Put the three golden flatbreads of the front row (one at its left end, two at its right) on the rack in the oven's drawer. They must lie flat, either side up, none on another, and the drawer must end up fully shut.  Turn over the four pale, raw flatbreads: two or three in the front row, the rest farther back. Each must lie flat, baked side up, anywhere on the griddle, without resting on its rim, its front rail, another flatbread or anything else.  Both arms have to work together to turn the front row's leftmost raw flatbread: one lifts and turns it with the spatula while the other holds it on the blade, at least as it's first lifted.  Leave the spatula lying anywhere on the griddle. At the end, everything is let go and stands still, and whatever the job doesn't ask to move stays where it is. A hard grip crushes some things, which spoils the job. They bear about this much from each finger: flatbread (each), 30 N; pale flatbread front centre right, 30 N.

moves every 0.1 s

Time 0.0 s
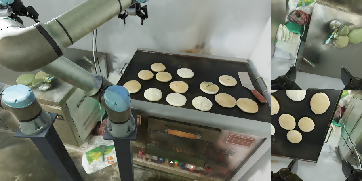C540 R497575478501588547400499505088 L353574484502588548400500504087

R507505497499502500500 L505500502497496498500
R515510494499505501500 L511499504494493495500
R534522486497511502500 L522498508488486490500
R546531480496515503500 L529497511484482487500
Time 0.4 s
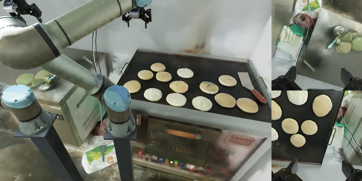C540 R504580475503589545401497514088 L358574486504592539401508492087

R558539473494519504500 L534497513482478485500
R560542471494520505500 L534497513482478485500
R561544466494522506500 L534497513482477484500
R559544463495522506500 L533496513481477484500
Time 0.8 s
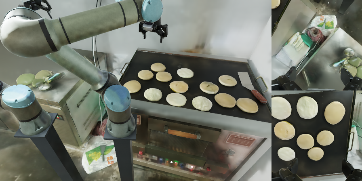C540 R526596464508593536408493539088 L371573491515597520410522461087

R556544458496522506500 L534496513481477484500
R553544456497522507500 L534496513481478485500
R548545451497522508500 L534497514481478485500
R545545449498522508500 L534496514481478485500
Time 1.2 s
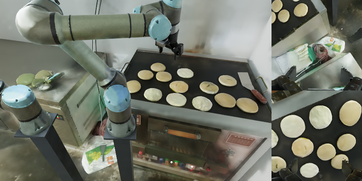C540 R545612447509595530424487563088 L383571496531595503431525432087

R540546445499523508500 L534496514481478485500
R538545444500523508500 L534496513482478485500
R533546441500523509500 L534496514482478485500
R530546440501523509500 L534495514482477485500
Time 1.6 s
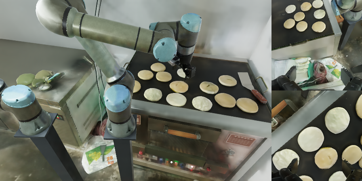C540 R559629427507596527447481582088 L396570501550586493457517411087

R525546438502524509500 L534495515481478485500
R522546437504524508500 L534495514481478484500
R517546436505524508500 L526498511485483488500
R513546435505524507500 L519498508489487491500
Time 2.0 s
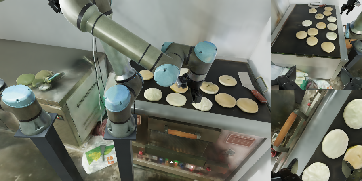C540 R567646403506595530477472593088 L407568505567574491483503401087

R509546434505525507485 L509500505495494496500
R505546433504526507485 L504500502498497498500
R501543436504526507469
R499540439503525506483
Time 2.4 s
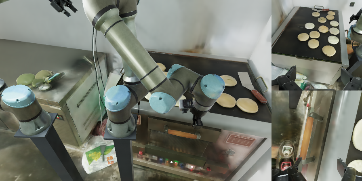C540 R569662379508594532510467594064 L409568506569572491487500401087

R498529455503518504478
R499520469502512503493
R499508487501505501494
R500503494
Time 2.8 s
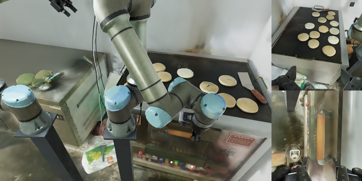C540 R568669369509594533525465590050 L409568506569572491487500401087

hold
hold
hold
R501507503
R502514507
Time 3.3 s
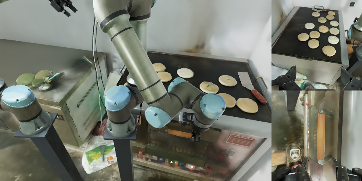C540 R569670369510594533525466591050 L409568506569572491487500401087

R504533516
R505545521
R505551522
R504547520
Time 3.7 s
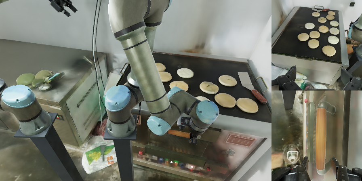C540 R570685376510594533525466591050 L409568506569572491487500401087

R503536514
R502527511
R501513504500500501482
R500506502500500501482
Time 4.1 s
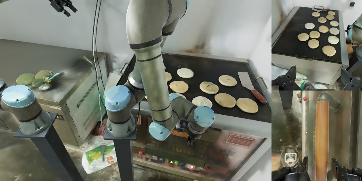C540 R571694379509594533525466591049 L409568506569572491487500401087

R498500495500500500483
R498500491
R494500479
R492500471
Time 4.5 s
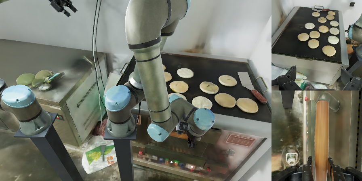C540 R570694375510594534525465590032 L409568506569572491487500401087

R487500455
R485500447
R482499435
R481499431
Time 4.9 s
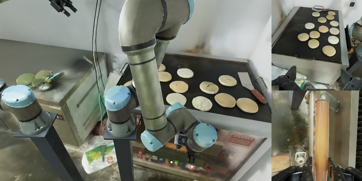C540 R564694355509594534525465590032 L409568506569572491487500401087

R480500426
R479500426
R479500426
R479500426
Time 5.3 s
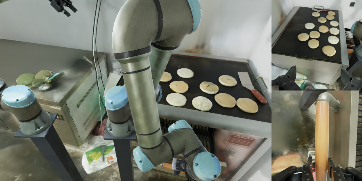C540 R557694328510594533525465590032 L409568506569572491487500401087

R479501427
R479501427
R481500432
R482500437
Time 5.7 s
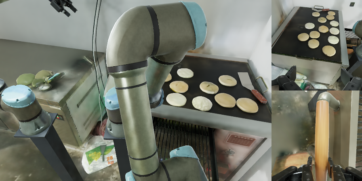C540 R550694303510594533525465590032 L409568506569572491487500401087

R486500451
R488500459
R492501474
R494501480
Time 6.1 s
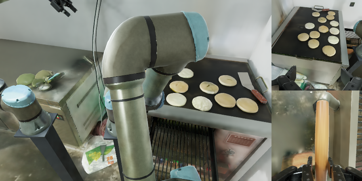C540 R547694289510594533525465590032 L409568506569572491487500401087

R497500492
R499500496
hold
hold
R499492497500500500509
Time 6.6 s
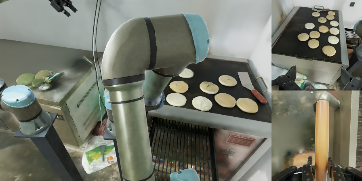C540 R546694288510594533525465590032 L409568506569572491487500401087

R498484494500500500509
R496464486499500500512
R495450482
R503448490499502501500
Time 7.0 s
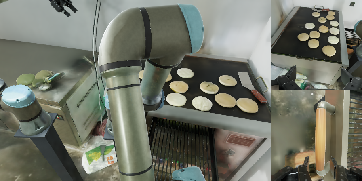C540 R545681283510594533525466591044 L409568506569572491487500401087

R512456503500504502500
R531472528500508503500
R544481544500510504500
R554491558500512505500
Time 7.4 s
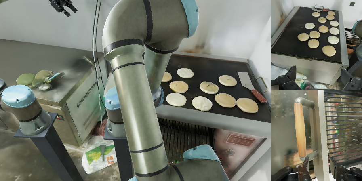C540 R557671294509594532536467587044 L409568506569572491487500401087

R554492559500513505500
R555494561500513505500
R555494561500513505500
R555494561500513505500
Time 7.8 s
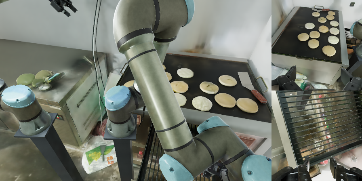C540 R577669316508595531552470580044 L409568506569572491487500401087

R555494561500513505500
R555494561500513505500
R556494561500513505500
R555495561501513505500
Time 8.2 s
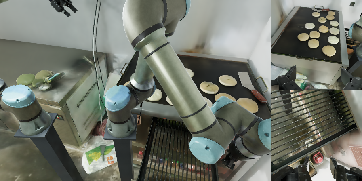C540 R597666339506595529566474570044 L409568506569572491487500401087

R555495561501513505500
R555495561500513505500
R555494561500513505500
R555495561500513505500
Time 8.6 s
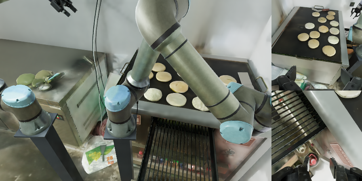C540 R617664361505596529579478558044 L409568506569572491487500401087

R555495561500513505500
R555495561500513505500
R555495561500513505500
R555495561500513505500
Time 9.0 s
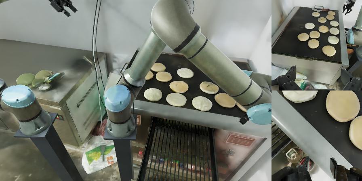C540 R637662384504596528588484544044 L409568506569572491487500401087

R554495562500513505500
R554495561501513505500
R554496561501514506500
R555496561500514506500
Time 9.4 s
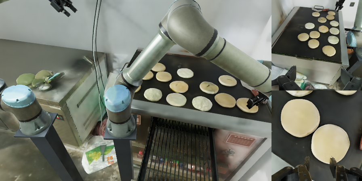C540 R657660407502596528595490528044 L409568506569572491487500401087

R554496562500513506500
R554496561500513505500
R554496561500513505500
R551497558500512505500
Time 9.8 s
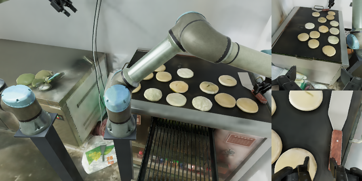C540 R677658429501596527599496511044 L409568506569572491487500401087

R548497555500511505500
R535499540500509504500
R524499529500506502500
R510501513
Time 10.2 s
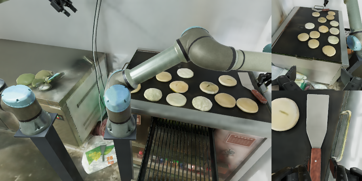C540 R689657443500596527600500501044 L409568506569572491487500401087

R504501506
hold
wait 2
R498505500
R496510500
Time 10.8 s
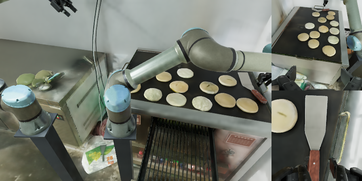C540 R689658444500596527600500501044 L409568506569572491487500401087

R493521500500501500500
R492527499
R493531502
R495530504
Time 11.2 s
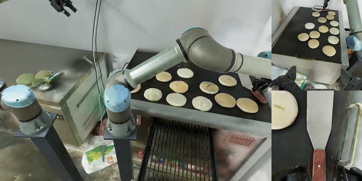C540 R687668444500596527600500500044 L409568506569572491487500401087

R498522505
R498519505
R500510503
R500508502
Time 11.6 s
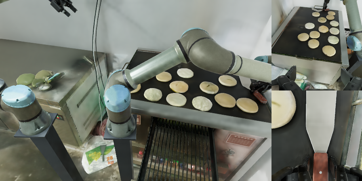C540 R686674445500596527600500500044 L409568506569572491487500401087

R500504500
R500503500
hold
hold
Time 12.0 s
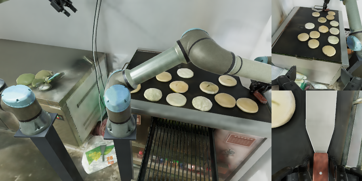C540 R686675445500596527600500500044 L409568506569572491487500401087

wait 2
R500499500
R500498500
R500497500500501501460
R500497500500501500460
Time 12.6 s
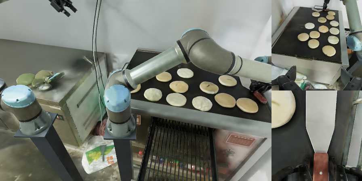C540 R686674445500596527600500500036 L409568506569572491487500401087

R500497500500500500460
R499499500500500500471
R499491500500500501471
R500483500500500500471
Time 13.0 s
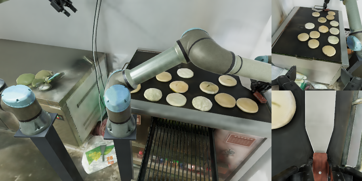C540 R686674445499596527600501499029 L409568506569572491487500401087

R499473507499504499490
R497467514497509499490
R493476528494517499490
R491489537492522499490
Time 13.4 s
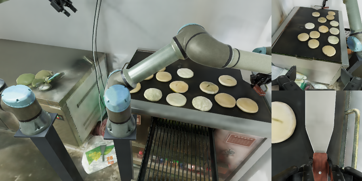C540 R684665452503597522599500485029 L409568506569572491487500401087

R493506530494517498490
R497515516497509499490
R499519504
R499520502
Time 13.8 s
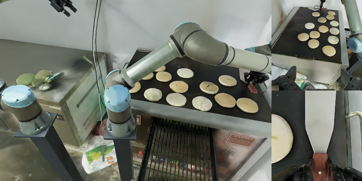C540 R683670458507598518596498474029 L409568506569572491487500401087

R499513500500500500517
R500506500500500500517
R500501500504500499517
R500501501508500498511
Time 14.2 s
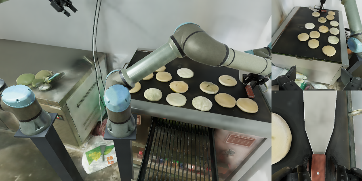C540 R683673458507598520596498474045 L409568506569572491487500401087

R500500501520500495500
R502497501528500492500
R502497500538500490500
R502497501541499489500
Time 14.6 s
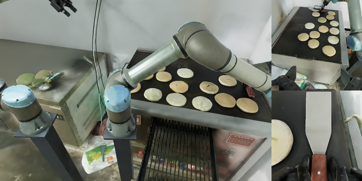C540 R683673459516582555596499473045 L409568506569572491487500401087

R501498501540499489500
R500502501536499491500
R500503500525500494500
R500504499517500496500
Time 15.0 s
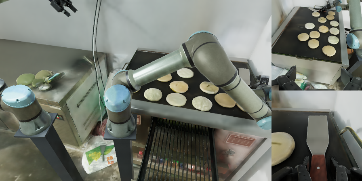C540 R684673459522551583597500474046 L409568506569572491487500401087

R500503500507500498500
R499503499
R499503499
R499503499
R499503499
R499503499
R499503499
R499503499
R499502499
R499500499
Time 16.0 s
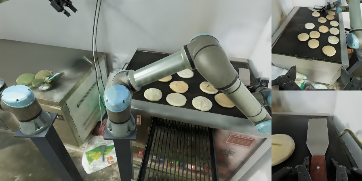C540 R684673459523547585597500474046 L409568506569572491487500401087

R499500499500501501460
R499500498500501501460
R500500498500500500460
R499498498499500500471
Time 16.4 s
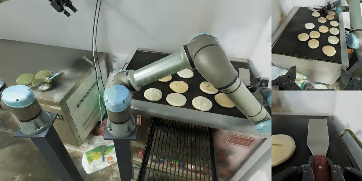C540 R683673459523547585597500474029 L409568506569572491487500401087

R500489498499500500471
R500480498499500501471
R496473496497494499490
R493471492494489497490
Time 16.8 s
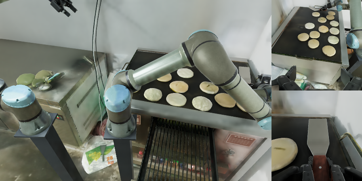C540 R682668458519549585597500478029 L409568506569572491487500401087

R487473489489480494490
R484476489486475494490
R479476494483468493490
R476474499481466493490
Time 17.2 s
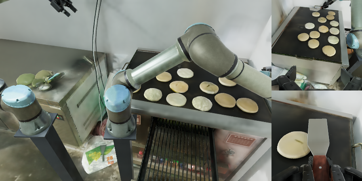C540 R676660455496564577599492512029 L409568506569572491487500401087

R471473508481464492490
R469473514480464492490
R464474524481464492490
R461477529480464492490
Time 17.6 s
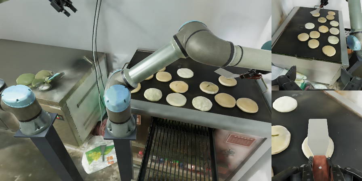C540 R663651461473582551582491557029 L409568506569572491487500401087

R456481534482466493490
R456479536482468493490
R464485529487477495490
R475488521491484496490
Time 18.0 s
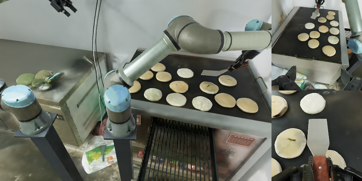C540 R649645472466592522555501583029 L409568506569572491487500401087

R489493509497493498490
R495496505499496499490
R499498500
R499498500
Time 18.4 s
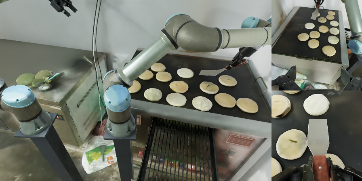C540 R647645474466592518551502586029 L409568506569572491487500401087

R500498500
R500497500
R500497500
hold
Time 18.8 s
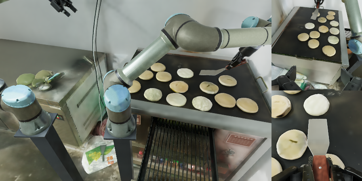C540 R647644474466592518551501586029 L409568506569572491487500401087

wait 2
R499508496500501501490
R498516493501502502490
R497522494
R497521499
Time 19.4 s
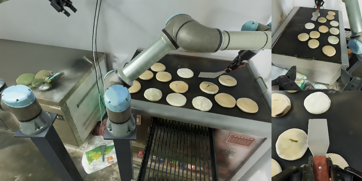C540 R646650472465592520552502585029 L409568506569572491487500401087

R498518501
R498515501
R443524534506500509490
R386535568511500518490
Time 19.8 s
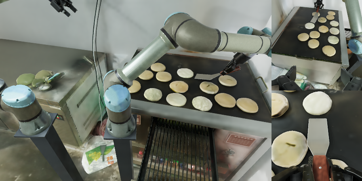C540 R634658479460588523552501585029 L409568506569572491487500401087

R391529565511500518490
R439516537507500512490
R484506510507500511490
R491504504509500515490
